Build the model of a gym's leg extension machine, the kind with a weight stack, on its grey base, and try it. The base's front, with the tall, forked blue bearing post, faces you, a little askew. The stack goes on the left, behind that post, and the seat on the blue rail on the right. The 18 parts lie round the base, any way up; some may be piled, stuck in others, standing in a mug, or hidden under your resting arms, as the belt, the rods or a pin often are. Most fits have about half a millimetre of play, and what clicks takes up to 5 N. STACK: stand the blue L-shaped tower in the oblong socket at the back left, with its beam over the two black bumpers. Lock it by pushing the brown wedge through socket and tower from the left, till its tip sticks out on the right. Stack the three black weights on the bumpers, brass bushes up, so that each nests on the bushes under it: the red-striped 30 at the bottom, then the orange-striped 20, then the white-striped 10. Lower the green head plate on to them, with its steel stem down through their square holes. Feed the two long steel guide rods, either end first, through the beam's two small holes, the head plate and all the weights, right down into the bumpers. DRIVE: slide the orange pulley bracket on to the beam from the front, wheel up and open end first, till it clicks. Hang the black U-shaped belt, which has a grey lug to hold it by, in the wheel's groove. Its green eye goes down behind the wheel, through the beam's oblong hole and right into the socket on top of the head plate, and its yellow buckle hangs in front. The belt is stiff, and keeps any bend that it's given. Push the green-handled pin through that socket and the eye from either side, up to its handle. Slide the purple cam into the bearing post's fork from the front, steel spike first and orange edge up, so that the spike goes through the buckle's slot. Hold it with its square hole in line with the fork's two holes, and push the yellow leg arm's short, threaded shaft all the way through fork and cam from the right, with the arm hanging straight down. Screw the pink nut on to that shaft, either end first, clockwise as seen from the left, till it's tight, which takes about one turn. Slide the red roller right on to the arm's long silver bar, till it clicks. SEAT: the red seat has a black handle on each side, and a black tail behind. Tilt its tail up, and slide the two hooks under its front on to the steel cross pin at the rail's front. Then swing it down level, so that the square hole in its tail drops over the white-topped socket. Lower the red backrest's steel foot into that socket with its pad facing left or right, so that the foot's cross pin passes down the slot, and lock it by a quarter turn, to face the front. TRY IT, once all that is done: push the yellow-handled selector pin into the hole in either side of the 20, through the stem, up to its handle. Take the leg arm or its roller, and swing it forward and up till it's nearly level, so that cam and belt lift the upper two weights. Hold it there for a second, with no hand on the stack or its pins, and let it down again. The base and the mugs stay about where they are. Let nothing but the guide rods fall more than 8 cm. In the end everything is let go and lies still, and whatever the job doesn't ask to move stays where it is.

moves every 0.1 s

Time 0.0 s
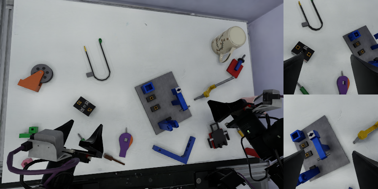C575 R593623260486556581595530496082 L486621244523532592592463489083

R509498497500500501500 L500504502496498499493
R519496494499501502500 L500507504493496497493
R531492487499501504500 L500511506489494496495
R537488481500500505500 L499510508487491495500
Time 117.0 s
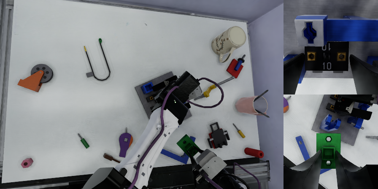C575 R567626222462567563569475568022 L560666266544588521543500410080

L506520503
L506518502
L505516502
L504515502
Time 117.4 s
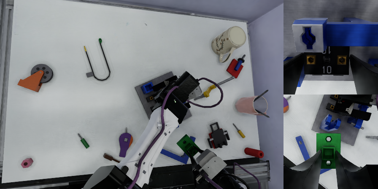C575 R567626222462567563569475568022 L561667266544588521543500410080

L504514502
L503515501
L503514500
L501509499
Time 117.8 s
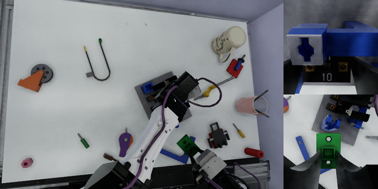C575 R567626222462567563569475568022 L562670267543588521543500410080

L500504499
hold
hold
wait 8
L499501499499500501460
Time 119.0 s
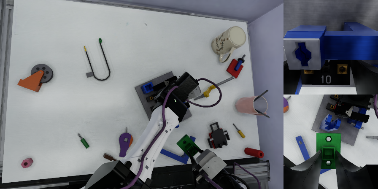C575 R567626222462567563569475568022 L562671267543588521543500410074

L499501499499500501460
L499501499500500501460
L499501499500500501460
L499501500500499501460
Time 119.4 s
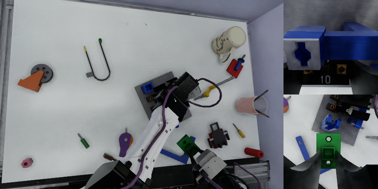C575 R567626222462567563569475568022 L562671267543588520543500410068

L498501500500499501460
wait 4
L499496499
L498491499
L495487499501500497490
L492484499502499494490
L489480496504500490490
L486477494505500487490
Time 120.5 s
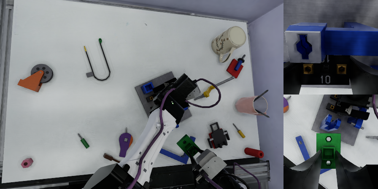C575 R567626222462567563569475568022 L562670267547585524545500411068

L484477493506501486490
L484478494506502486490
L487481497505502489490
L490482499505502489490
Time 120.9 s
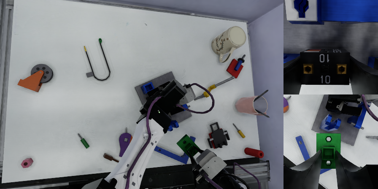C575 R567626222462567563569475568022 L558668264555579528545500410068

L490483500505501489490
L489483499505501488490
L489487499504501490490
L491490500504501491490
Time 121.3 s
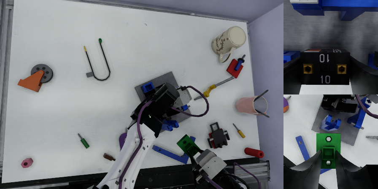C575 R567626222462567563569475568022 L556668263562573530544500410068

L494490501503501493490
L494491502502501495490
L494491502501501497490
L494491502
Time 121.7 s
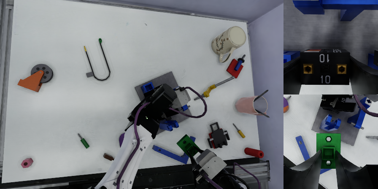C575 R567626222462567563569475568022 L556667263564571531544500410068

L494491502
L494491502
L495491502
L495492502
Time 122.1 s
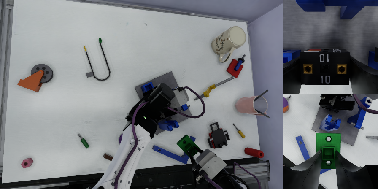C575 R567626222462567563569475568022 L555667263565570530543499410068

L498492502
L501491502
L501491501
L501491501
L501491501
L501492501
L501492501
L501492501
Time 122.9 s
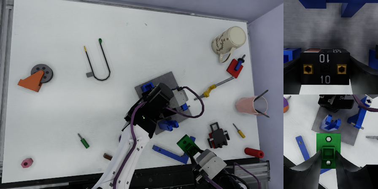C575 R567626222462567563569475568022 L553667262564571529543498410068

L502493502
L507494505503500497490
L511494507504501496490
L511494507504501496490
L511494507504501496490
L512493506504502496490
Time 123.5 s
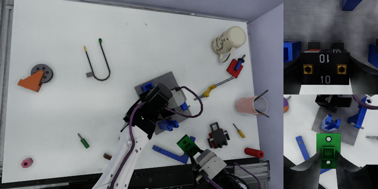C575 R567626222462567563569475568022 L552667262562573529545497411068

L513493505505502497490
L513493505505503497490
L512493505505502497490
L511493506504502497490
L511493506504502497490
L511493506504502496490
L511493506504502496490
L511493506504502497490
L510494505504502497490
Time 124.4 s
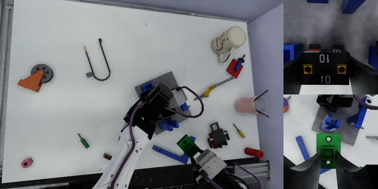C575 R567626222462567563569475568022 L553666262563571530545499411068

L508496504503502498490
L506497504
L503498504
L502499503
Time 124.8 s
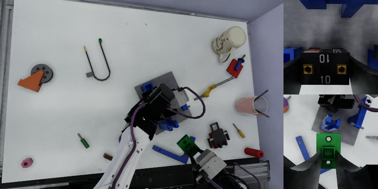C575 R567626222462567563569475568022 L554666263564570531544500410068

L501498502
L501497502
L502496502
L502496501
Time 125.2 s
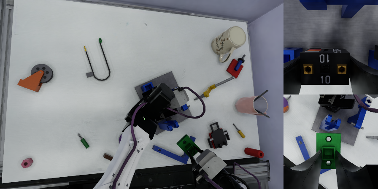C575 R567626222462567563569475568022 L554666263564570531544500410068

L501498500
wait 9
L499503499
L499506499
L499507500
L498508501
L499509500
L501509498
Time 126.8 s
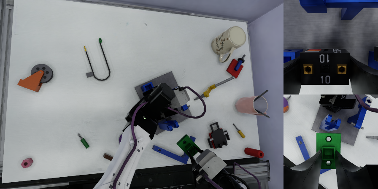C575 R567626222462567563569475568022 L555666263565570531543500410068

L501509498
L500509498
L498509499
L498509499
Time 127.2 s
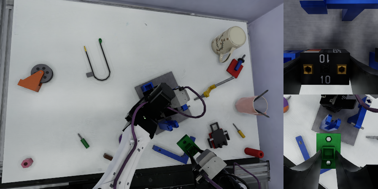C575 R567626222462567563569475568022 L555666264565569531543500410068

L498509498
L498509498
L497509498
L497509498
L497508497
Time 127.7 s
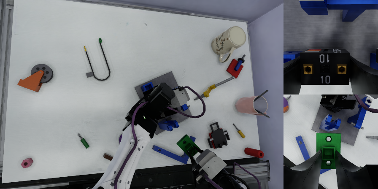C575 R567626222462567563569475568022 L555667264565569532543501410068

L497507496
L498505497
L498503498
L497504498
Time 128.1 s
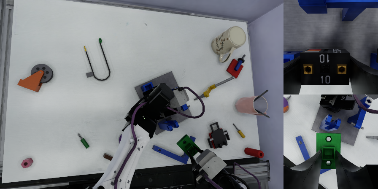C575 R567626222462567563569475568022 L555667264566569532543501410068

L497504498
L497504498
L498504497
L497503498
L497503498
L497504498
L497503498
L497502497
L496500497
L495501497
L493501498
L495501495
L497501492
L495502494
L493503496
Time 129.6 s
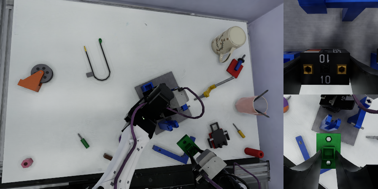C575 R567626222462567563569475568022 L555667264566568532543501410068

L494503498
L497504496
L497504496
L497504496
L497504497
L497504497
L497504496
L497504497
L497503497
L497503497
L497503497
L497503497
L497503497
L497503497
L497503497
L499500498499500501490
L501497499500500500490
L499497498499500501490
L496496498498499502490
L496496498498499502490
L497496498
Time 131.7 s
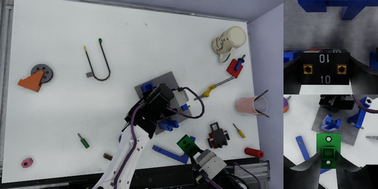C575 R567626222462567563569475568022 L555667263565569531543500410068

L498495499
L500493501
L500493501
L500493501
L500493501
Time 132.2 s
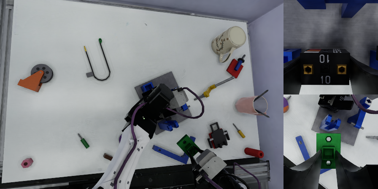C575 R567626222462567563569475568022 L554668263564570531543500410068

L500494501
L501494501
L501495501
L501495501
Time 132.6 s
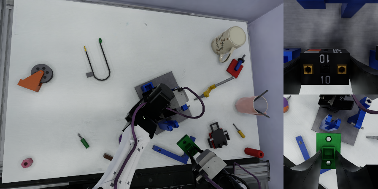C575 R567626222462567563569475568022 L554667263564571530543500410068

L501495501
L501495501
L501495501
L501495501
L501495501
L501495501
L503496503
L507496507503500497490
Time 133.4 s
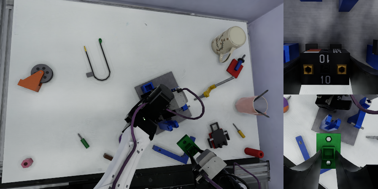C575 R567626222462567563569475568022 L553667261562573528543498410068

L508496508504500496490
L508496508503500496490
L508494509504500496490
L508492509504500497490
L508493509504501497490
L508493509504501497490
L507492510504500497490
L508493509504501497490
L508493509504501497490
L508493509504501497490
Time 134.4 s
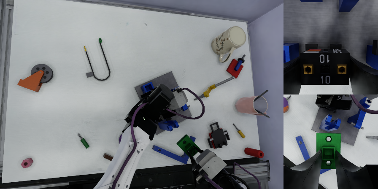C575 R567626222462567563569475568022 L553667261562573529543498410068

L507493509504501497490
L506495508503501497490
L505497505
L503501503
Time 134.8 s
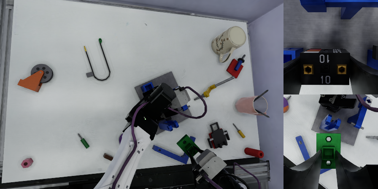C575 R567626222462567563569475568022 L554665263564570531543500410068

L501503501
L500503499
L500502499
hold
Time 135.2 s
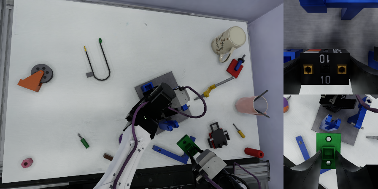C575 R567626222462567563569475568022 L555666263564570531543500410068

hold
hold
hold
hold
